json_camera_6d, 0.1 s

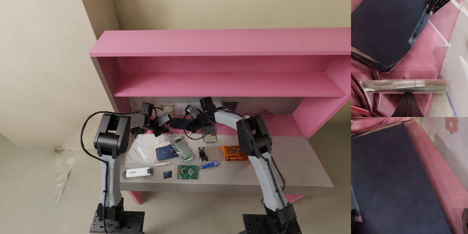R 87 34 1013, -59 23 78, 47 -68 56, 97. L -51 77 980, 65 28 70, 38 68 -63, 0. Camera 801, -2 -66 -75
{"right": {"position": [0.087, 0.034, 1.013], "rotation": [-0.659, -0.695, -0.287, 0.473, -0.680, 0.561], "gripper": 0.097}, "left": {"position": [-0.051, 0.077, 0.980], "rotation": [0.654, -0.679, -0.333, 0.382, 0.677, -0.629], "gripper": 0.000}}

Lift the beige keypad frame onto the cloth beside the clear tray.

{"right": {"position": [0.089, 0.031, 1.017], "rotation": [-0.663, -0.694, -0.280, 0.475, -0.679, 0.559], "gripper": 0.098}, "left": {"position": [-0.051, 0.077, 0.980], "rotation": [0.654, -0.679, -0.333, 0.382, 0.677, -0.629], "gripper": 0.000}}
